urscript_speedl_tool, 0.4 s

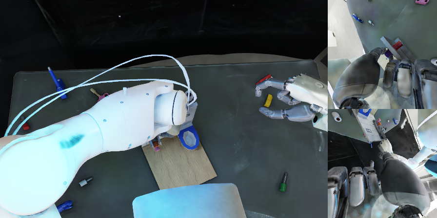R 248 697 265, -78 63 -2, 20 21 -96, 29, tips -43 -77 198, -39 -111 197, -20 -77 98, -1 -80 91, 17 -86 81. L -35 834 218, -61 79 0, 74 58 34, 18, tips -43 84 193, -43 110 194, -20 75 101, 1 78 94, 18 84 83. Camera 1037, 0 94 33, 100 0 0

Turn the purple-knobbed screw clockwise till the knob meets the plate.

speedl(in_tool([0.000, 0.000, 0.000, 0.00, 0.00, 0.00]), a=5) # right
rq_move(172) # right
set_thumb([0.000, 0.000, 0.000]) # right
set_index([0.000, 0.000, 0.000]) # right
set_middle([0.000, 0.000, 0.000]) # right
set_ring([0.000, 0.000, 0.000]) # right
set_little([0.000, 0.000, 0.000]) # right
speedl(in_tool([0.002, -0.001, -0.002, -0.03, -0.01, -0.01]), a=5) # left
rq_move(172) # left
set_thumb([-0.006, -0.010, 0.005]) # left
set_index([-0.004, 0.010, 0.004]) # left
set_middle([0.000, 0.000, 0.000]) # left
set_ring([0.000, 0.000, 0.000]) # left
set_little([0.000, 0.000, 0.000]) # left
